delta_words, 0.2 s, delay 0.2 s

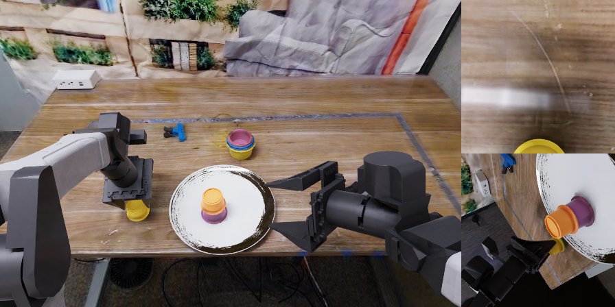R 67 425 283, -70 45 56, 12 84 -54, 74. L -242 591 399, -3 94 33, 100 1 7, 56. Camera 626, -1 72 70, 100 2 0

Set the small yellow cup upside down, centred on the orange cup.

R right 0 tipaway 0 L close 21
